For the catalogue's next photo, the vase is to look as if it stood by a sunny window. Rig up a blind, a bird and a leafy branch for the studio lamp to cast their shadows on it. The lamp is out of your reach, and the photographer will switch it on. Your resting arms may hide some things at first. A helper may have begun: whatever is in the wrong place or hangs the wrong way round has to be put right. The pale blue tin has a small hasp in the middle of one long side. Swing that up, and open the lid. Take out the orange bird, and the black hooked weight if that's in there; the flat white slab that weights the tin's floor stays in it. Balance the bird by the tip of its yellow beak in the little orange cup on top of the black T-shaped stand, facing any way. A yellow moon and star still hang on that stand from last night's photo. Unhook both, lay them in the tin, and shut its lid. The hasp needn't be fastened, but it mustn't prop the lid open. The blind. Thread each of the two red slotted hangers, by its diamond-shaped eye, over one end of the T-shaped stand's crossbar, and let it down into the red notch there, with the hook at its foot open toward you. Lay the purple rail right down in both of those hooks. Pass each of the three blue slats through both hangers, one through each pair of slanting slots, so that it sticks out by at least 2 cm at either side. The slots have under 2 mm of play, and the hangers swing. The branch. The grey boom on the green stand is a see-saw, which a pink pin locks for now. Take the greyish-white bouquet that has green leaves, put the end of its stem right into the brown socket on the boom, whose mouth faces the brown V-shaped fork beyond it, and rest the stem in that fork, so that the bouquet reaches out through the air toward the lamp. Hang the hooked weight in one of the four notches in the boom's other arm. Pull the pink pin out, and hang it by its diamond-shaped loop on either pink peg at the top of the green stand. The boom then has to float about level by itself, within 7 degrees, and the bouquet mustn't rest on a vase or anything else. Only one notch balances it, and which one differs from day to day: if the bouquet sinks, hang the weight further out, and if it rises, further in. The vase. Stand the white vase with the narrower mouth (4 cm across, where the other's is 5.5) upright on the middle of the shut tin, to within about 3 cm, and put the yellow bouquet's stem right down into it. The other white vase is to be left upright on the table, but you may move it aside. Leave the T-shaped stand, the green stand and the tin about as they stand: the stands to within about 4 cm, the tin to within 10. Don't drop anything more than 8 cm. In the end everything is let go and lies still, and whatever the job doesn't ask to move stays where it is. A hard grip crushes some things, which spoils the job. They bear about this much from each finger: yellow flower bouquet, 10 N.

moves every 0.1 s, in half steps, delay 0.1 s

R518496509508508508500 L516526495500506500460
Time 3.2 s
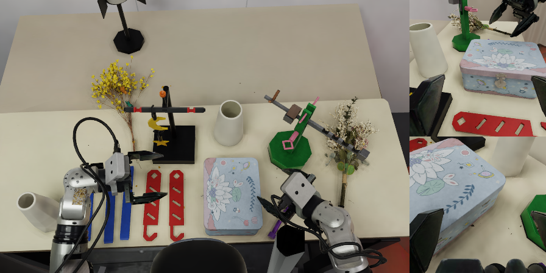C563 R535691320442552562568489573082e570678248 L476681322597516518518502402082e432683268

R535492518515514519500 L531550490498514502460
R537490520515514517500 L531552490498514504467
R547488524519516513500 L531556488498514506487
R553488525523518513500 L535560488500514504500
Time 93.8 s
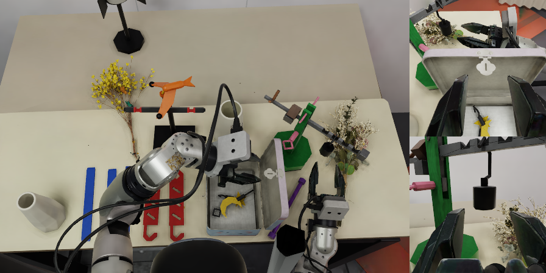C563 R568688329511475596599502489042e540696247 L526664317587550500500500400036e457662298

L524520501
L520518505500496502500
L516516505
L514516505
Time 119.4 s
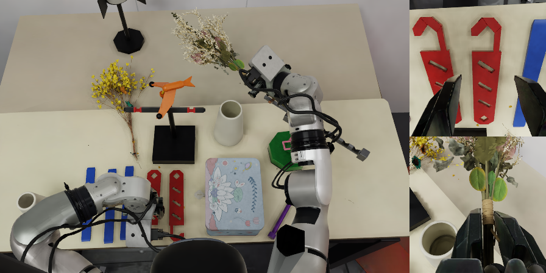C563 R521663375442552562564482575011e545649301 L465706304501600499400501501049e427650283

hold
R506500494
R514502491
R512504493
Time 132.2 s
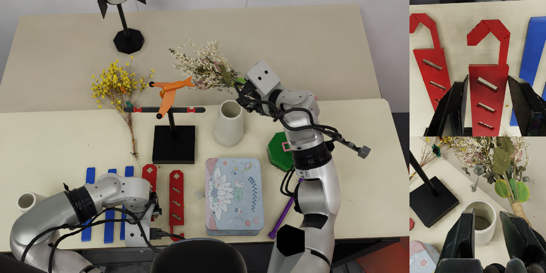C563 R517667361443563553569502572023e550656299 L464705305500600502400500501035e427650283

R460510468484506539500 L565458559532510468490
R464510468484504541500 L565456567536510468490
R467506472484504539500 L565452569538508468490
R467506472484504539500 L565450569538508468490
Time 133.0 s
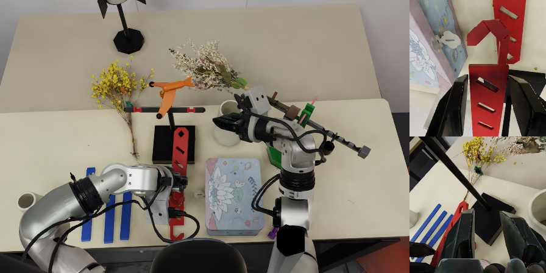C563 R505672351423542547563549560023e542672296 L483695322532590530406529516035e430650286

R485504487489502517500 L538458540523504479490
R481508483487502519500 L540458540523506479490
R487506487491500514500 L532462536519504483490
R483506485489500517500e488516491 L521470525515502489490
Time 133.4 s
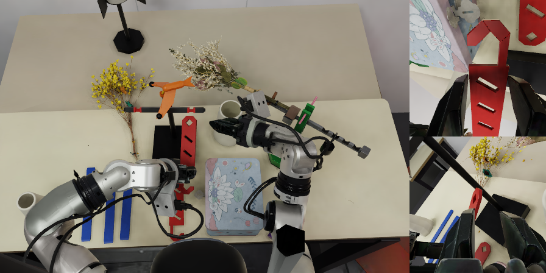C563 R503673349419536547558560555023e538675294 L488692327541583537409535522035e432651287

R481508483487502519500 L513474517510500491490
R475506479487500521500 L511476511508500492490
R481500485493498514500 L512476509506500492490
R481498485493498514500 L510476508506500494490
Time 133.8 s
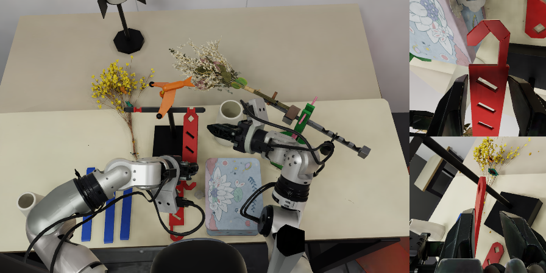C563 R502675347417530547553570548023e536678293 L489691328542582540409536522035e432651288

R481502485489498515500 L510478508506502494490
R477504481487498519500 L508482508506502496490
R477504483487496517500 L506488504
R481500487494496510500 L504492502
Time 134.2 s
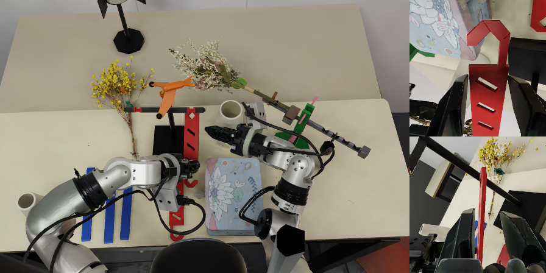C563 R500675346416525547547578542023e535680291 L490689329544580541410537523035e432651288

R486500491498494504500 L502496500
R488502491
R488502493
R486500493
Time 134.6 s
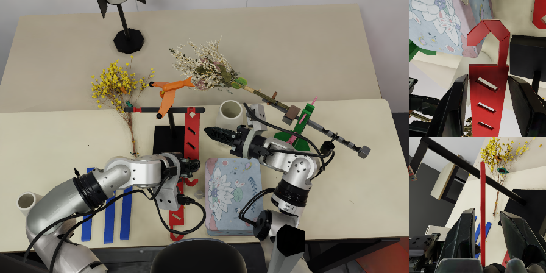C563 R500675345415523547544580540023e535680291 L490688330544579542410537524035e432650288

R486500493
R488500493
R492500496
R496500498
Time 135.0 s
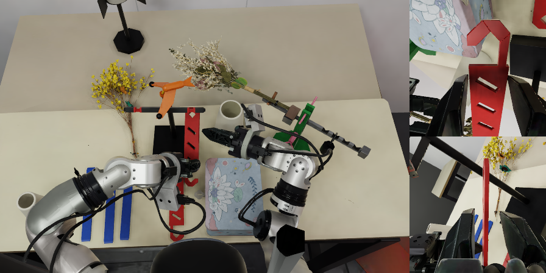C563 R499675345414523545544580541023e535680291 L490688330544579542410537524035e432650288

hold
hold
hold
R488504507
R475508513
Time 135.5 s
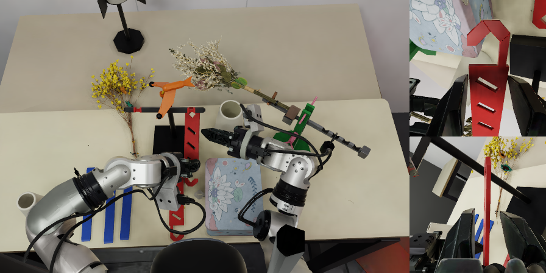C563 R498675344414523545543580542023e534680291 L490688330544579542410537524035e432650288

R471514517
R477514517
R483510513
R485508511e510498501
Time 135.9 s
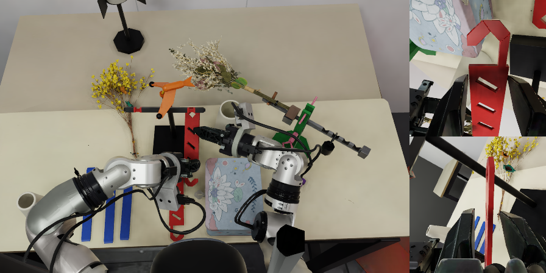C563 R494677346413523545543580542023e534680291 L490688330544579542410537524035e432650288

R485504511e512498503
R484502509
R482504507
R490502507
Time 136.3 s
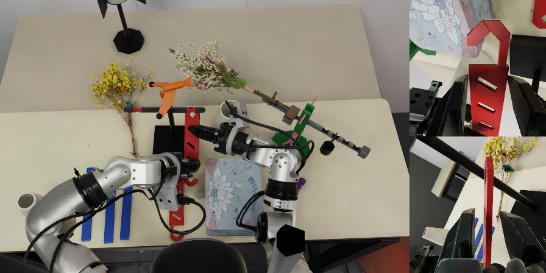C563 R491678348414524545543580542023e535680291 L490688330544579542410537524035e432650288

R494498506
R498498506
R500496506
R500496504
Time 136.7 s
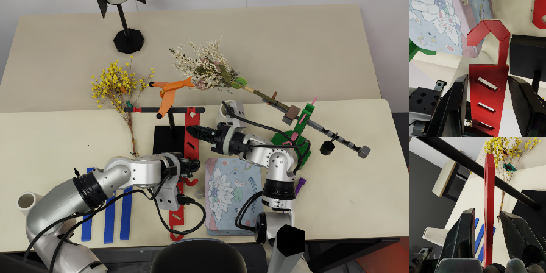C563 R490678348413523544543580541023e534680291 L490688330544579542410537524035e432650288

R502496504500502498478
R502498504500502498478
R502498502500502500492
hold
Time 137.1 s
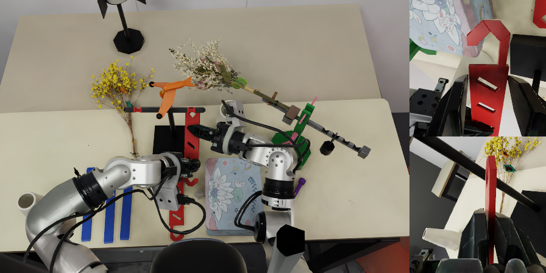C563 R489678348414524544543580541005e534680291 L490688330544579542411538524035e432650288

Re510500501
Re510500501
hold
hold
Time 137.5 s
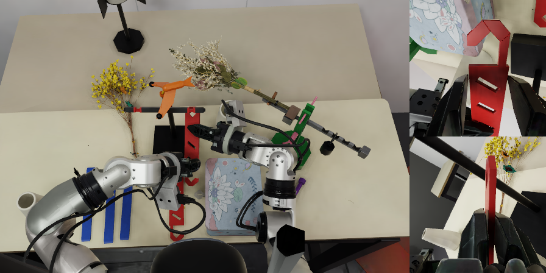C563 R489678348414524545544580542005e535680291 L491688330545579542411538524035e432650288

hold
hold
hold
L500502500498500500514
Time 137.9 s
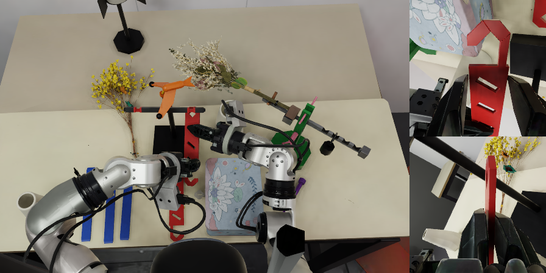C563 R489678348414524545543580541005e535680291 L490688330544579542410537524035e432650288

L500502500498500500514
L502502498498500498512
R496502494
R496502496
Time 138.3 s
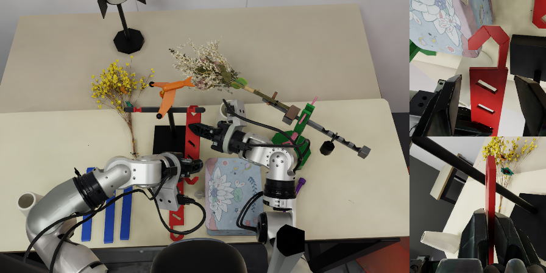C563 R490678349415524546544580541005e535680291 L491688330544579542410537524048e432650288

R498500496
hold
hold
hold
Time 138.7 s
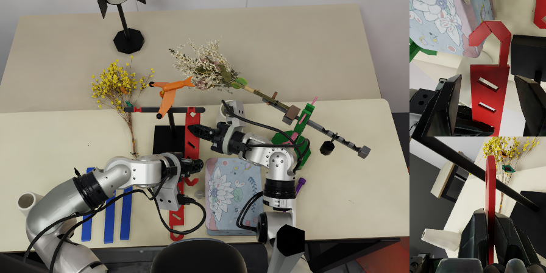C563 R490678349414524545544580541005e535680291 L491688329545579542411538524049e432650288

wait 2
R502496504510508491496 L485476487
R502496508521516481496 L471454475
R502498508519514483496 L479456477
R503498510519516481496 L487472477499500484500
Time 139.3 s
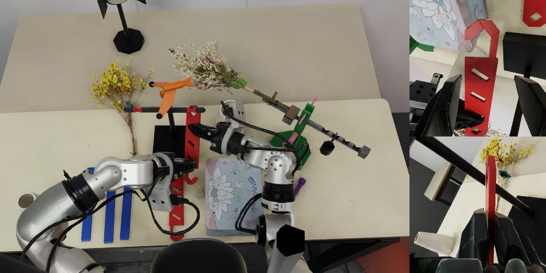C563 R490677349418525551550575544005e534681290 L486684328544580542410538522049e429648284

R505498512521522477496 L481484477496496470500
R509496514525528473496 L477492479494492460500
R509494512527530471496 L485496481494494456500
R511490513527530471496 L485498485496492456500
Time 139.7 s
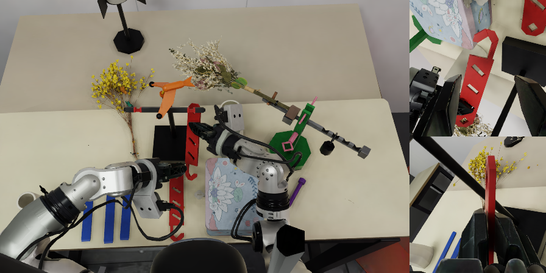C563 R491677351428528564564562545005e532683287 L482683324555573541417554515049e423648276

R513488513525532473496 L481498489498490456500
R513486511525534475496 L479500489498488458500
R516486509525536477496 L477502489498488458500
R518482509527536477496 L473502487500486458500
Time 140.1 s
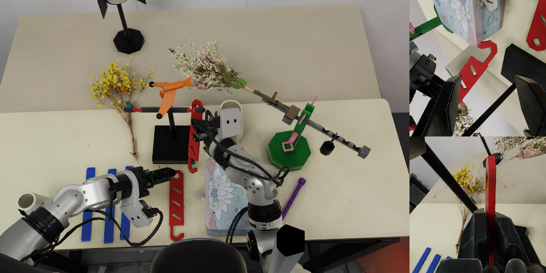C563 R493675352446527580580545539005e530686285 L477684321570557543435575506049e420648267

R518480507527536479496 L471504487498486458500
R520478503529536481496 L467508484500484460500
R520476499529538483496 L467508484500484458500
R522474497531538486496 L459510484502482460500
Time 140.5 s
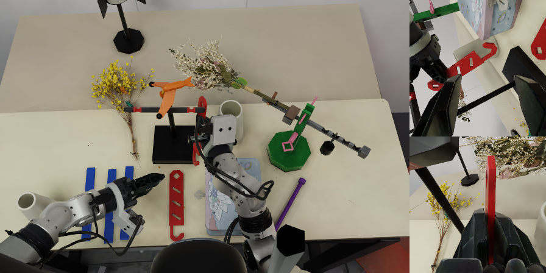C563 R496672353467519592592529527005e528688281 L472684318578537550457590499049e418646261

R520472493533536488496 L459510482502482460500
R523472489535534488496 L457512480504480462500
R519474489533530488496 L459512480504480466500
R512482491522522491496 L469510486503486478500
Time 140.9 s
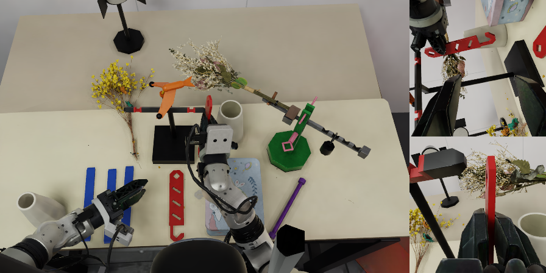C563 R500668352488503599597519512005e527690278 L465686316578516560481598497049e418647258

R508484490521516489496 L475508487503488482500
R506488490519514489496 L479508487503488482500
R507490488519512489496 L479510485501488482500
R506492490516510491496 L481510487501490486500
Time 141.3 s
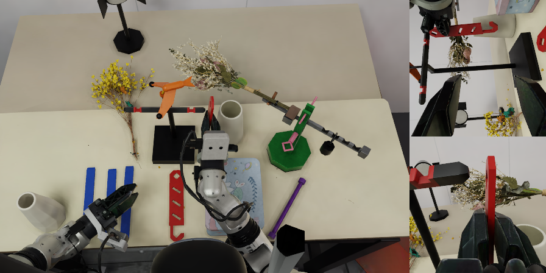C563 R501665351496492600599513505005e528690277 L460686314574505567494600500049e417648257

R504492490514510491496 L483510487501492488500
R505490488519510487496 L489510489498496494500
R503488486523510481496 L494508494
R501488484525510481496 L498508494
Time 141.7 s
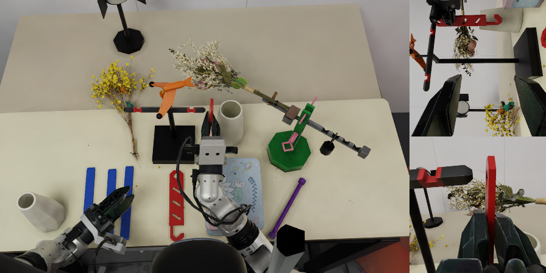C563 R501664350500483599600507501005e529691276 L458686313571499570500600502049e417649257

R499490488517506487496 L498508494
R498496492508504494496 L498508494
R500498496 L498508494
R502498496 L500506494
